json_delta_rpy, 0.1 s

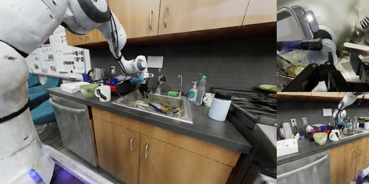R 659 -185 164, -7 -19 -98, 42 88 -20, 36. Camera -47 -371 422, 90 32 -28, 35 -94 3

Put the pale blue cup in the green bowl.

{"arm": {"position": {"x": 1.8, "y": -1.5, "z": -2.7}, "grip": 0.40}}
